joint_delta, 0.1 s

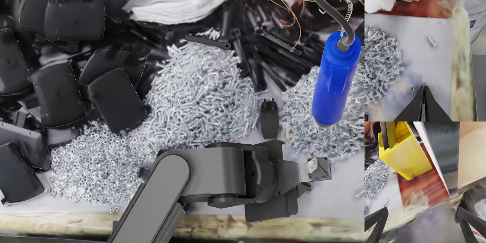R joints -8 -7 -10 -114 -8 -17 70, 441 -238 65, 77 0 -63, -33 -86 -39, 99. L joints 51 -9 -46 53 38 -57 -51, 524 -34 18, 6 -61 -79, -100 -7 -2, 3. Camera 306 11 1139, 27 11 -96, 3 -99 -10

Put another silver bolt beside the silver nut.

R503501499501498501496500 L499503499498501502498497
